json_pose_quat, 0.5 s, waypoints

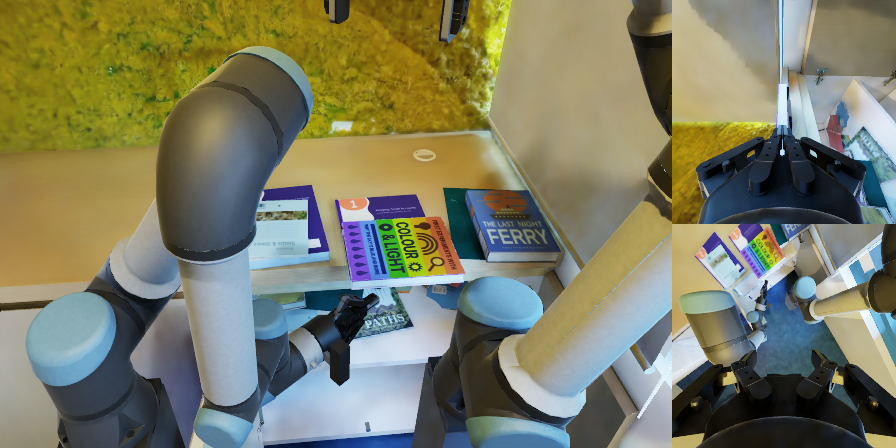R -99 -98 1063, 0 0 -100, -57 -82 0, 85. L 201 -149 435, 61 -79 0, 0 0 -100, 1. Camera -504 -18 1183, 79 -7 -61, -9 -100 0
{"right": {"position": [-0.099, -0.098, 1.063], "rotation": [0.001, 0.955, -0.297, -0.001], "gripper": 0.085}, "left": {"position": [0.201, -0.149, 0.435], "rotation": [0.227, -0.231, 0.668, -0.670], "gripper": 0.001}}

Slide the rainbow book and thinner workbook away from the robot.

{"left": {"position": [0.196, -0.182, 0.431], "rotation": [0.251, -0.254, 0.660, -0.662], "gripper": 0.000}}
